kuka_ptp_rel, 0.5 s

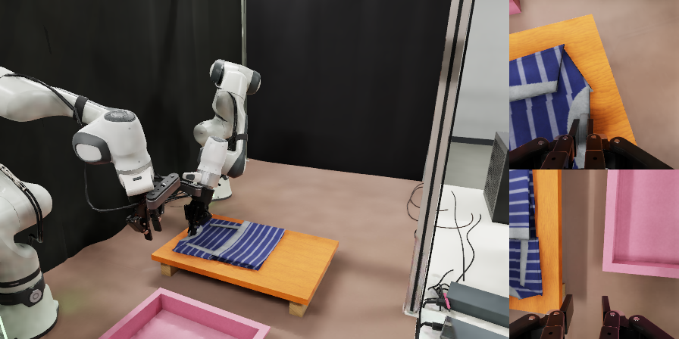R joints 4 -43 27 -158 33 120 8, 283 -305 257, 0 21 -98, -1 -98 -21, 35. L joints -12 25 -52 -136 5 169 44, 215 -21 106, -12 -40 -91, -96 28 0, 12. Camera 948 -1052 768, -40 86 -32, 91 42 0

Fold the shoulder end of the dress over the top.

R: GRIP(34.0)
L: PTP_REL {A1 29.09, A2 4.94, A3 -24.85, A4 2.30, A5 -9.29, A6 -9.58, A7 8.48}
L: GRIP(0.0)
